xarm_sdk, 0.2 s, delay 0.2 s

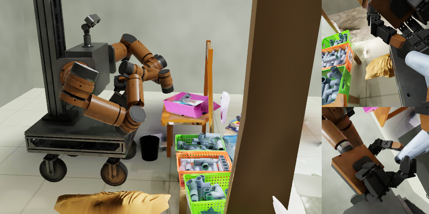R 144 -92 307, 2 99 -17, 95 3 30, 57, tips -93 -72 150, -108 -131 156, -84 -149 152, -37 -90 42, -19 -109 35. L 133 2 329, 11 -50 -86, -83 -52 21, 28, tips -95 78 145, -101 121 149, -62 118 142, -36 90 43, -18 109 35. Camera 568 -1835 973, -10 93 -34, 99 11 0
right.set_servo_cartesian([144.1, -92.0, 306.8, 118.7, -69.8, 151.8])
right.set_gripper_position(323)
right.move_thumb(-93.5, -72.4, 150.1)
right.move_index(-108.0, -131.5, 155.8)
right.move_middle(-83.6, -148.8, 152.3)
right.move_ring(-37.3, -90.3, 42.3)
right.move_little(-18.7, -108.9, 35.3)
left.set_servo_cartesian([132.6, 2.2, 329.3, 166.5, -28.1, -51.1])
left.set_gripper_position(157)
left.move_thumb(-95.4, 77.9, 145.2)
left.move_index(-100.9, 121.1, 148.7)
left.move_middle(-62.3, 118.1, 141.9)
left.move_ring(-36.5, 90.1, 42.9)
left.move_little(-18.4, 109.1, 34.9)

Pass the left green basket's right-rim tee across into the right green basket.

right.set_servo_cartesian([144.9, -73.7, 308.4, 118.7, -69.7, 151.8])
right.set_gripper_position(317)
right.move_thumb(-93.3, -72.4, 150.1)
right.move_index(-108.4, -132.0, 156.0)
right.move_middle(-83.8, -149.1, 152.3)
right.move_ring(-37.5, -90.5, 42.3)
right.move_little(-18.8, -109.1, 35.2)
left.set_servo_cartesian([132.6, 2.1, 329.3, 166.6, -28.1, -51.1])
left.set_gripper_position(148)
left.move_thumb(-95.5, 77.8, 145.3)
left.move_index(-101.0, 121.4, 149.1)
left.move_ring(-36.6, 90.3, 43.0)
left.move_little(-18.4, 109.2, 35.2)
